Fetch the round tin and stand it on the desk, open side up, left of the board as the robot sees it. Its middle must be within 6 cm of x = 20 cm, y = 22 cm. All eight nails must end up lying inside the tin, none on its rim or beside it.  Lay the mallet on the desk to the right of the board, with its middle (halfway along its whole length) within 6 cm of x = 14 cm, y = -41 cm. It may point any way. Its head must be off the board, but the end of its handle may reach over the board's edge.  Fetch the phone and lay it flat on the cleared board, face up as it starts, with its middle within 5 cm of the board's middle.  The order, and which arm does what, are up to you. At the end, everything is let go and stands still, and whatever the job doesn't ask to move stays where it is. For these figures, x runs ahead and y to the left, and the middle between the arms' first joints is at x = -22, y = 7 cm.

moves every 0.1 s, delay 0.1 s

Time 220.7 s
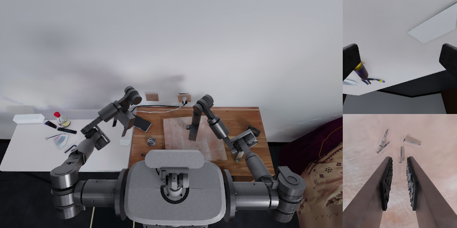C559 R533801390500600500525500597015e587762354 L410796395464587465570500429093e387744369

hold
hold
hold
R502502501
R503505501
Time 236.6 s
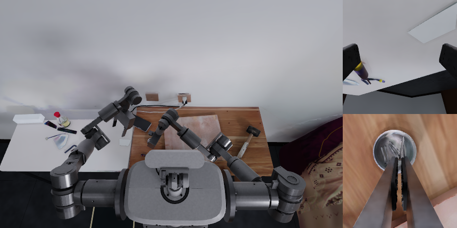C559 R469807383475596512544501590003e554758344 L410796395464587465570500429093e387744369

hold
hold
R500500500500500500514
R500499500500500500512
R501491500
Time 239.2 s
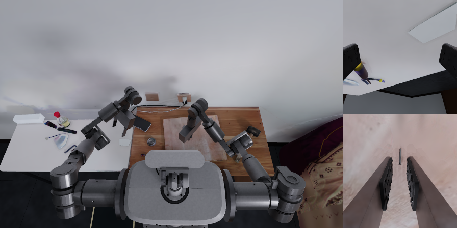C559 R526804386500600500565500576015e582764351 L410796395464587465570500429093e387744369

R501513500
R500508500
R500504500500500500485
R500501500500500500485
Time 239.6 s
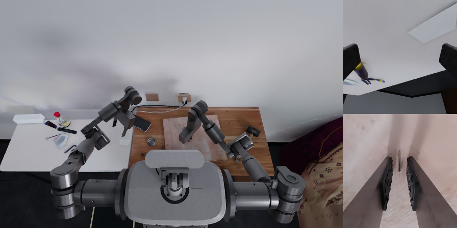C559 R527809386500600500565500576009e583766350 L410796395464587465570500429093e387744369

hold
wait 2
R500493500
R500487500
R500485500
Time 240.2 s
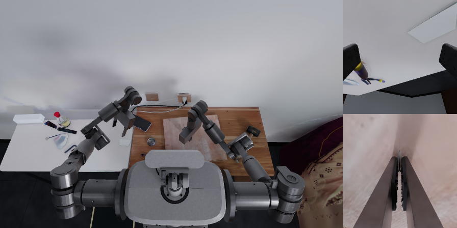C559 R527808386501600500565500576003e583766350 L410796395464587465570500429093e387744369

R500485500
R500491500
R500498500
hold
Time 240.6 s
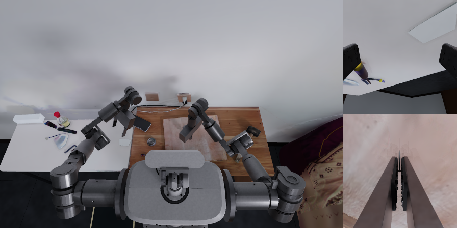C559 R527803386501600500565499576003e582764352 L410796395464587465570500429093e387744369

hold
R494500499
R489500499501499501498
R469500498503496504498
R451500497504494506498
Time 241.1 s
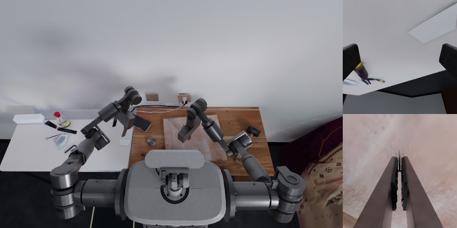C559 R523803386499600502565500576003e580763351 L410796395464587465570500429093e387744369

R441499496505492507498
R437499495505492508498
R436499495505492508498
R436499495505492508498
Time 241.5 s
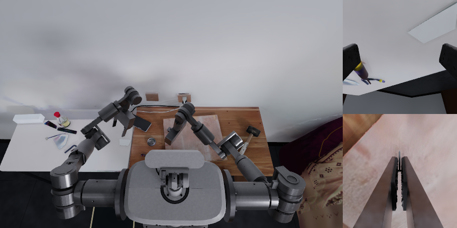C559 R497803384487599508556501583003e568762348 L410796395464587465570500429093e387744369

R436500495504492508498
R438501495504492508498
R455507496503494506498
R471513497502496504498
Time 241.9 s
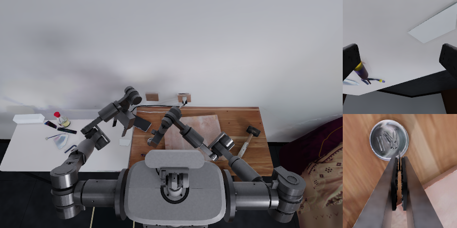C559 R471803383475596512546501589003e557759345 L410796395464587465570500429093e387744369

R486511499
R497507499
R500503500
hold
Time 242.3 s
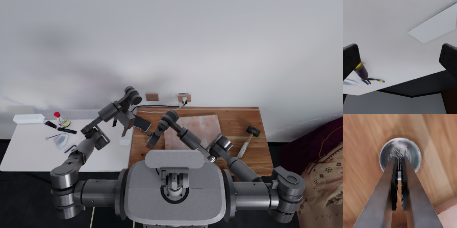C559 R466807382472595513543501590003e554759343 L410796395464587465570500429093e387744369

hold
hold
R500500500500500500514
R500499500500500500512
R501492501 L504500503502504499500
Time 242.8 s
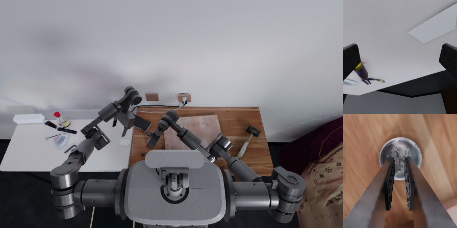C559 R466807382472595513543501590013e554759343 L410796395464587465570500429093e387744369

R501484500 L507500505504508497500
R515476503499500499500 L518500514507520490500
R529470506 L527501523511532484500
R547482510499501497500 L532501526510536480500
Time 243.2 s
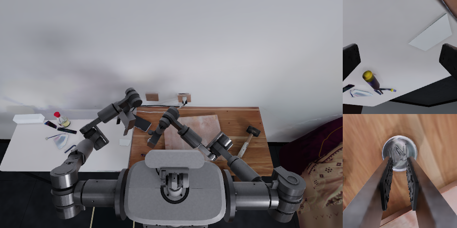C559 R470800383473596512543501590015e556758345 L416795400468593481552500414093e385744369

R560496511498501495500 L533500526507538478500e483506492
R565500513498500495500 L533500526504537477500e486506492
R567500513498500496500 L535500526501537476500
R567501512498501496500 L532502524497535477500
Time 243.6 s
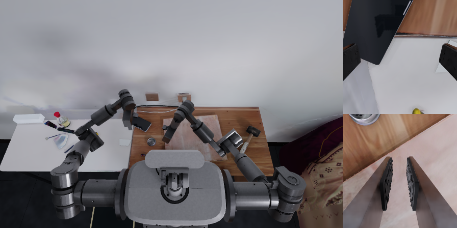C559 R496796388479597510543500590015e571760351 L432796411497600500493500400093e378744367

R567501513498501495500 L532505522494534479500
R566501513498500495500 L521507515495522486500
R567501513499500496500 L511510508497510493500
R566500512498501496500 L506506503499505497500
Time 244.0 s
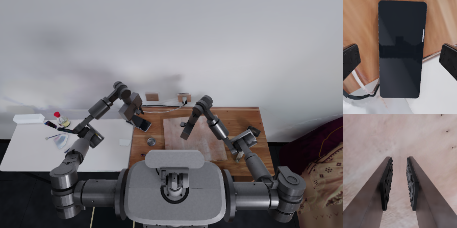C559 R524797393486599507543500590015e589762354 L441799419521597489454500411093e378740369

R567500513498501495500e537502500
R567500513498501495500e536502498
R565500512498501496500
R566500512498500496500
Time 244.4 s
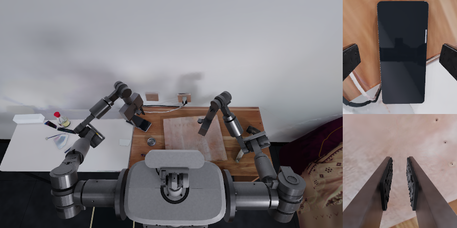C559 R552797398492600503543500590015e606763355 L442800419522597487452499413093e379740369

R566500512498500495500
R562500511499501496500
R559499510499501496500e531496495
R540499507499501497500e517498496
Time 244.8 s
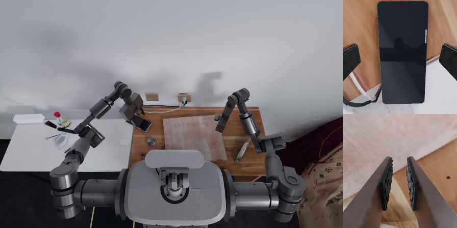C559 R580797402498600501543500590015e623760354 L442800419522597487451499413093e379740370

R520500504
R508500501
R502500500
hold
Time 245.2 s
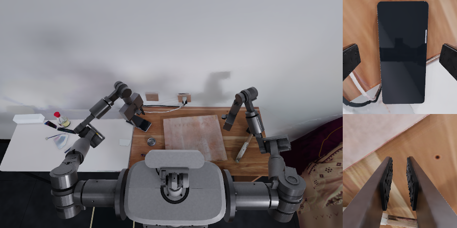C559 R588797404501600501544499590015e628760354 L442800419522597487451499413093e379740369

hold
L498504498
L497508496500499500500
L498517498
L499527499
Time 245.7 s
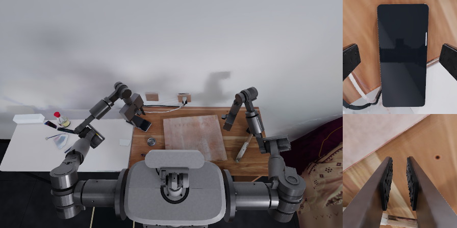C559 R588797404501600501544499590015e628760354 L443802419523597488451501413093e379741369

L500521500
L500512500
L500505500
hold
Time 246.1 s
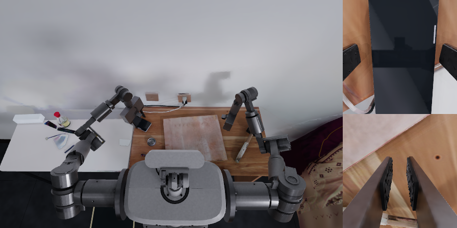C559 R588797404501600501544499590015e628760354 L442809419523597488452500412093e379744367

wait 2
L500501500
L500502500
L500502500
L500502500
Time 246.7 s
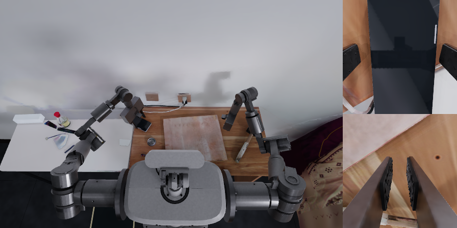C559 R588797404501600501544499590015e628760354 L442810419523597488452500412093e379745367

L500502500
L500502500
L500502500
L500502500
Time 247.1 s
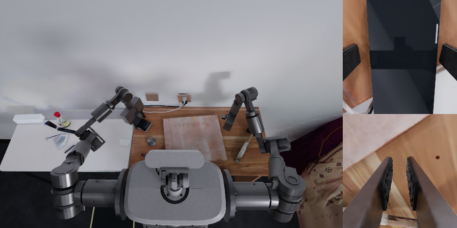C559 R588797404501600501544499590015e628760354 L442811419523597488452500412093e379745367

L500502500
L500502499
L500502499
L500503500
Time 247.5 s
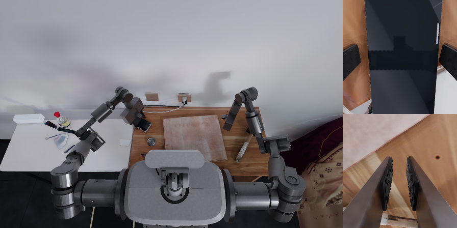C559 R588797404500600501544499590015e628760354 L442811419522597488452500412093e379745367

L500502500
L500502500
L500500500
L500500500
L500500500
L499499499
L499499499
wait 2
L500500500500500500460
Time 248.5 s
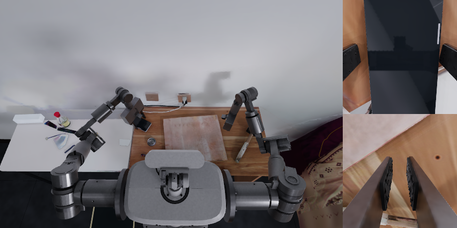C559 R588797404500600501544499590015e628760354 L442812419523597488452500412093e379746366

L500500500500500500460
L500500500500500500460
L500500500500500500460
L500500500500500500460
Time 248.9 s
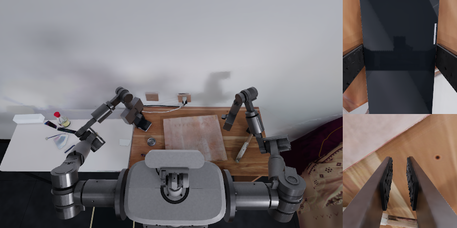C559 R588797404500600501544499590015e627760354 L442812419522597488452500412077e379745366

L500491500
L500483500
L500482500
L500481501
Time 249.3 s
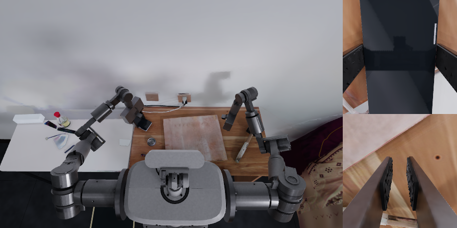C559 R588797404500600501544499590015e627760354 L442808418522597488452500412077e379744367

L500489501
L500497501
hold
hold
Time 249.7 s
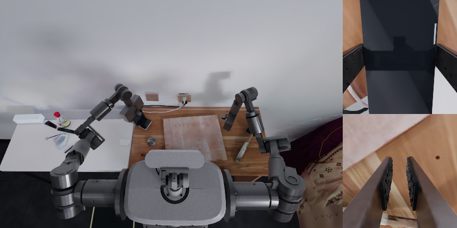C559 R588797404500600501544499590015e627760354 L442804419522597488452500412077e379743368

L506492498
L511485496500499500490
L530488491500497500490
L548493485500496500490
L558497482500496500490
